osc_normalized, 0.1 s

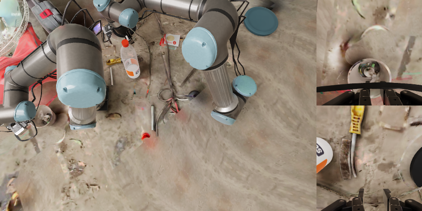R 340 174 127, 11 -26 -96, 94 34 2, 37. L -139 691 118, 14 14 -98, -69 73 1, 22. Camera -304 29 991, 26 -1 -97, -1 -100 1

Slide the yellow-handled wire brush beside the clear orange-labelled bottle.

[0.058, -0.151, -0.027, 0.032, 0.016, 0.039, 0.16, 0.000, 0.000, 0.000, 0.000, 0.000, 0.000, 0.50]
